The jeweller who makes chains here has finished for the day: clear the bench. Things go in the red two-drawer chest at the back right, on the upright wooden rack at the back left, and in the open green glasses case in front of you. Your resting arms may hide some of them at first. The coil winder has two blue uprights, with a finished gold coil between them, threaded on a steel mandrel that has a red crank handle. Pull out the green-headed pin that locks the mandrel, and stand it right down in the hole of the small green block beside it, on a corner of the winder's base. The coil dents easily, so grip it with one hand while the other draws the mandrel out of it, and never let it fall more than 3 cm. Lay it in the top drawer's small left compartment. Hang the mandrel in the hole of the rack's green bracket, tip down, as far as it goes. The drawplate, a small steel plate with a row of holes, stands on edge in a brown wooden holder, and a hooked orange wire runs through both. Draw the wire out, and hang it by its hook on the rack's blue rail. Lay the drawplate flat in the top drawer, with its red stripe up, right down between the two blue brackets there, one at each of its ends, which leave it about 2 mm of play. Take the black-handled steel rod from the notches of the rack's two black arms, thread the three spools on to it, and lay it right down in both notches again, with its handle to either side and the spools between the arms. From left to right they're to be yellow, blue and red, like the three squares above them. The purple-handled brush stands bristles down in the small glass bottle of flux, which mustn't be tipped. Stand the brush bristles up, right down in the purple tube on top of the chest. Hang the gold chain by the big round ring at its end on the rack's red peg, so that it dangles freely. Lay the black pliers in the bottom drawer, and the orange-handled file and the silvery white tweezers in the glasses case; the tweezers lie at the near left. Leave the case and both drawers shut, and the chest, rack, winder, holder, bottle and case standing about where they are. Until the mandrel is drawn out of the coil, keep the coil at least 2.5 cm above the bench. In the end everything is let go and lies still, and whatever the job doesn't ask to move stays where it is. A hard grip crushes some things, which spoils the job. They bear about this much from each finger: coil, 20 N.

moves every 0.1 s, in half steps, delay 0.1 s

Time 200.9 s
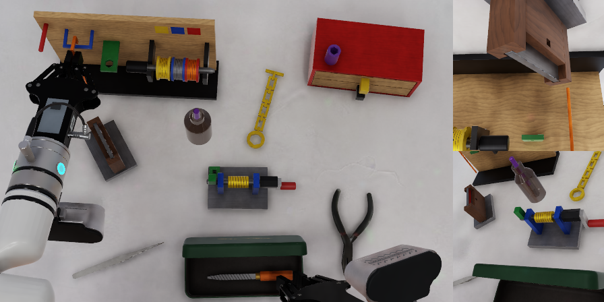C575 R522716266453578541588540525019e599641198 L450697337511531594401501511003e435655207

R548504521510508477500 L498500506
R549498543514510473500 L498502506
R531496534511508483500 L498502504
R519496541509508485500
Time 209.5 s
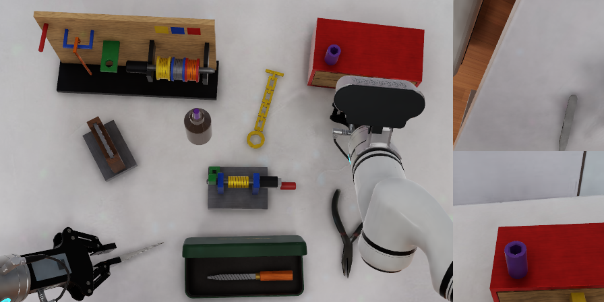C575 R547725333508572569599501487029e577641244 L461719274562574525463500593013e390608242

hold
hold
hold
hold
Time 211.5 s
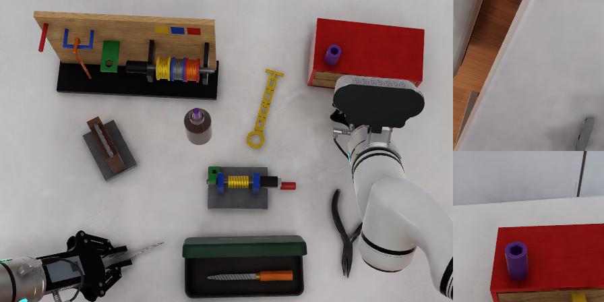C575 R547725333509572569599500487012e577640246 L464727274563574525463500593013e392617240

hold
hold
R496500478 L500500500500500502487
R495500454 L500500500498500502487
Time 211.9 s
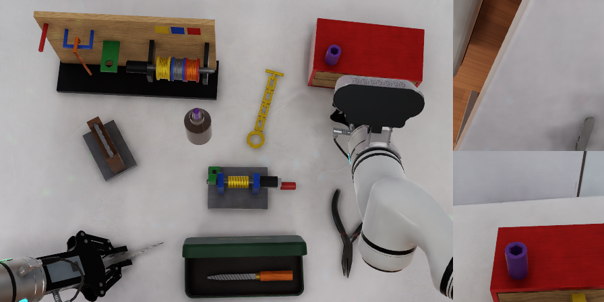C575 R547725331509572569599500487012e577640245 L464727274563574524463500593008e392617241

R498500468 L500498502500498500492
R498500474 L498498502500500500492
R498500468 L498500498498500500492
R498500466 Le497502492
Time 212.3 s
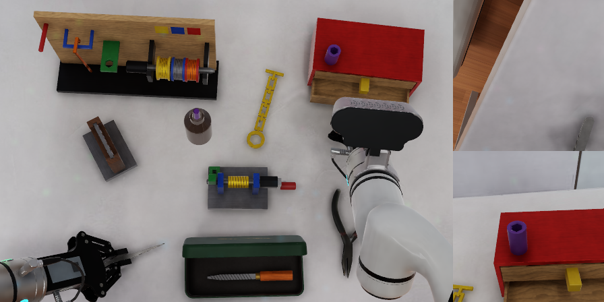C575 R546725324509572569599500487012e579642242 L464727274563574524463501593008e392617240

R499500482 Le497504488
R499500486
R499500482
R499500482
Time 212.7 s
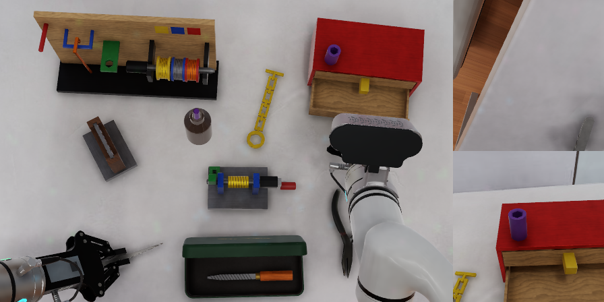C575 R545725320509572569599500487012e581643239 L464727274562574524463501593008e392617240

R499500486
R499500488
R501500490
R501500490
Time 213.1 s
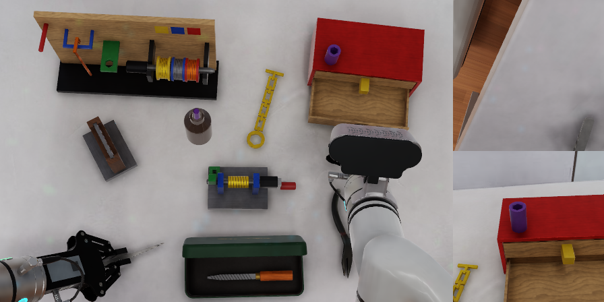C575 R545725318509572569599500487012e581643238 L464727274563574524463501593008e392617240

R499500490
R499500492
R502500496e502496506
Re503494508
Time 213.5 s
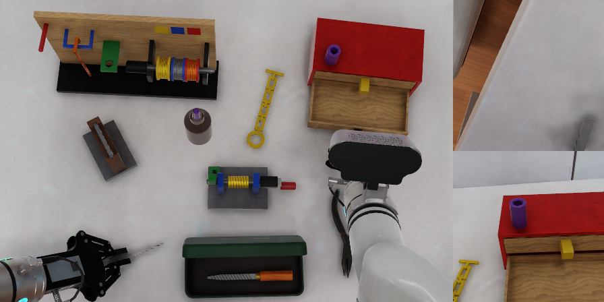C575 R545724316509572569599500487012e582644237 L464727274563574524463501593008e392617240

hold
hold
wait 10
R500500500500500500517 L504482496502500500493
R500500500500500500517 L508464493504502500493
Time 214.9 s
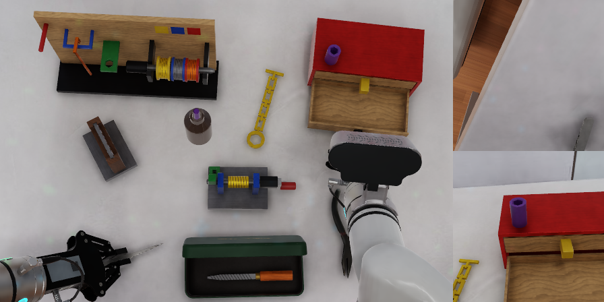C575 R545724316509572569599500487013e582643238 L465725274563574524463501593008e391616239

R500500500500500500514 L505458492
R496500500 L500460494504502504493
R496500500 L518474475510508503493
L533490458516512505493
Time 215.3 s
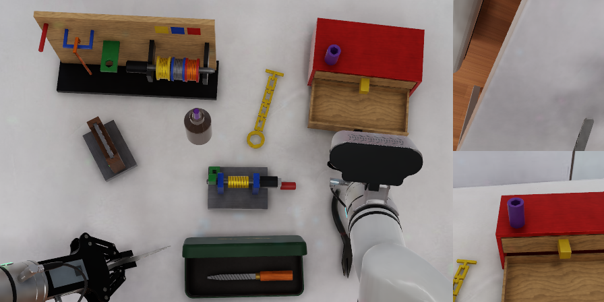C575 R546724316509572569599500487027e582643238 L468717272563573526467495594008e388613234

L546496443514512503493
L531498462508508501492
R496486478494500500500 L536498471512510501493
R493472456490500501500 L552494474520514505493
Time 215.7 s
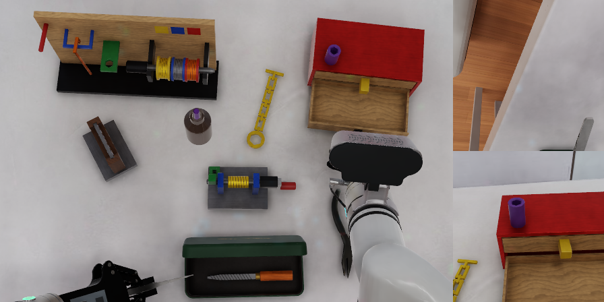C575 R544723313508574567599500488027e583642238 L477716263564572528477482596008e389620223

R497470456492502503500 L562492467518512501493
R503486452482502503500 L561494484518514503493e526552448
R502496442472502502500 L566494495522516504493
R501496454476502502500 L564490493512508499493
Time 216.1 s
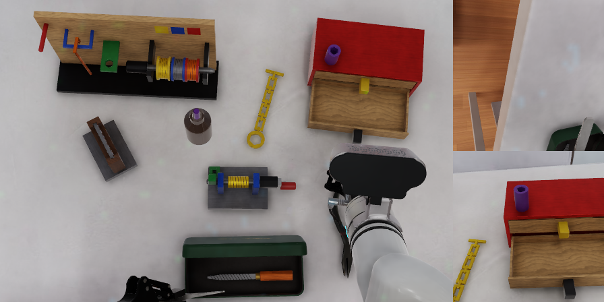C575 R543720303507582557599500487027e586641238 L488715260565569532487469594008e392628216

R499496454476502504500 L562490504516512503493
R498496446472502504500 L565492515522516504493
R499496452476500502500 L563490516520514503493
R496496450476500502500 L543510513510508501493e537536487
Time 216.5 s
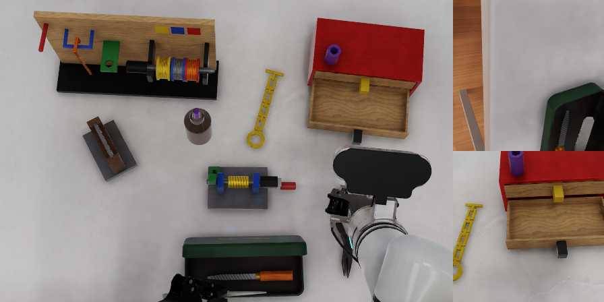C575 R542720293505591542599500487027e587638241 L500713262566566535497456590008e399637213

R496498448474502504500 L527526512e533530490
R497496454476502504500 L519528509496496496493
R500496476488500501500 L514512505
R499498482490500501500 L513510507
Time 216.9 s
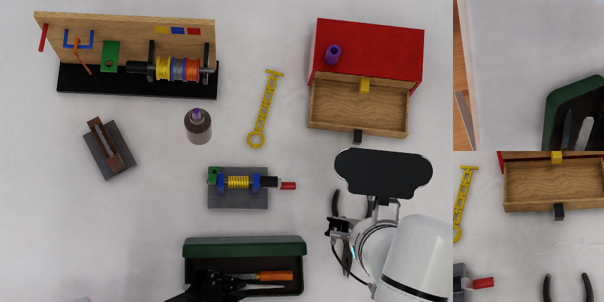C575 R541720284504596528599500486027e588636243 L504718264566566535498456590008e405642212

R498498476488500501500 L513512507
R500498478488502501500 L511512507e519514491
R501498482490500501500 L510508505e519514487
R501498488494500500500 L508508501
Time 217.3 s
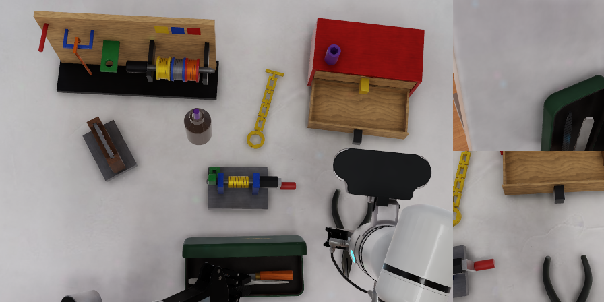C575 R541719279503598519599500486027e587636244 L506720265567566535498455589008e408644212

R503498490494502500500 L506508502
R501498490 L504506504
R501498492496500500500 L506504504
R501498490494500500500 L506506504
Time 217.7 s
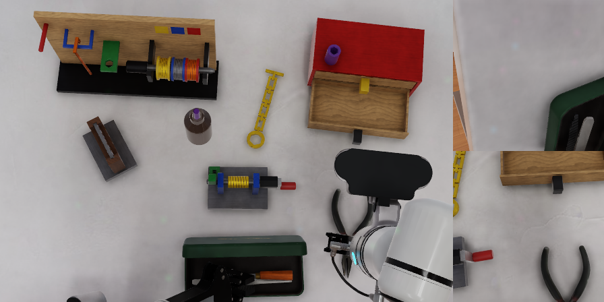C575 R540719277502599516599500486027e587635244 L507722266567566535498456590008e409645211

R501498492 L506506504e512508493
R502498496 L504502502e509506491
hold
hold
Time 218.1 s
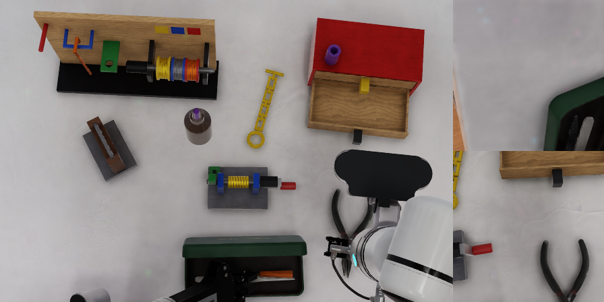C575 R540719276502599514599500486027e587635244 L507722266567566535498455589008e410646211

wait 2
R502504500498500500496 L500502500500500502514
R502508500 L500502500500500502507
R500508502
R498508502
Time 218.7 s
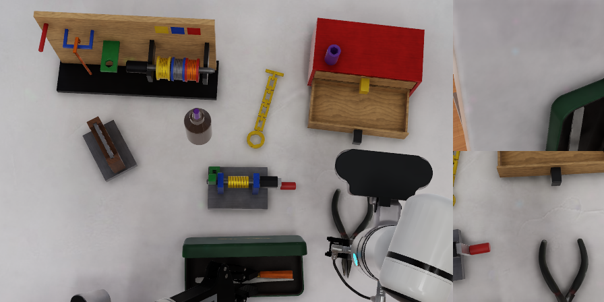C575 R541720276502599513599500486024e587635244 L507723266566566535498455590015e410645210

R498510500 L492484495
R498510500 L483470487
R498510500 L473470484
R498508500 L469474484
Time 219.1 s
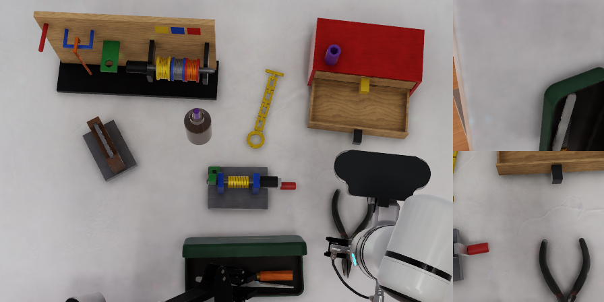C575 R541722276502599513599500486024e587636244 L505716264567566535498455589015e407643209

R498508500 L478458500492500503500
R498506500 L485444513486500503500
R498506500 L492432525488500503500e483490543
R498504500 L493462513492500505500e494496525
